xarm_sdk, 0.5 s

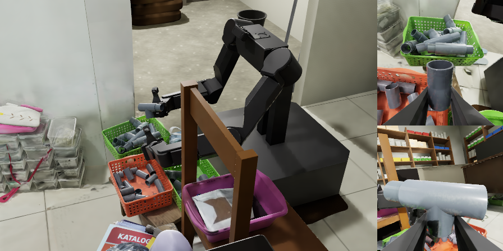R 486 -71 257, 57 75 35, 82 -53 -21, 36. L 529 55 162, 3 -86 -51, -98 -13 16, 29. Camera 859 1489 1279, -28 -78 -56, -94 34 0
right.set_servo_cartesian([486.1, -71.2, 256.8, -30.8, -66.1, -94.2])
right.set_gripper_position(307)
left.set_servo_cartesian([528.9, 55.0, 162.2, 162.2, -57.7, -67.1])
left.set_gripper_position(244)

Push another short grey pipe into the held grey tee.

right.set_servo_cartesian([487.6, -72.1, 259.6, -29.8, -66.8, -95.0])
right.set_gripper_position(5)
left.set_servo_cartesian([489.0, -29.4, 192.2, 122.7, -63.3, -30.4])
left.set_gripper_position(0)
